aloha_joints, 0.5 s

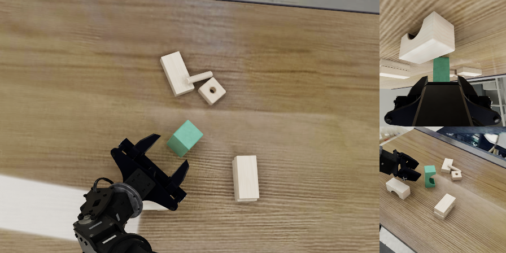R joints 47 17 41 -70 60 -36, 269 94 57, 59 -56 -58, 69 72 0, 43. Camera 150 199 725, 23 -20 -95, -4 -98 19
[0.813, 0.303, 0.720, -1.215, 1.039, -0.629, 0.77]

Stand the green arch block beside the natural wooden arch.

[0.800, 0.311, 0.719, -1.203, 1.035, -0.637, 0.78]
